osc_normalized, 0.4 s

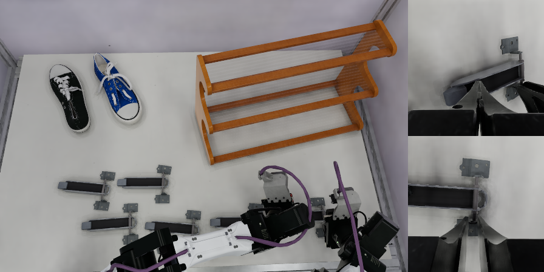R 174 -377 35, 68 4 -73, 8 -100 3, 14. L 207 -284 32, 55 -50 -67, -11 -84 53, 0. Camera 7 2 1003, 41 -5 -91, -4 -100 4

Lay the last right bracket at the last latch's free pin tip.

[-0.002, 0.002, -0.002, 0.005, 0.004, 0.002, 1.00, 0.000, 0.000, 0.000, 0.000, 0.000, 0.000, 1.00]
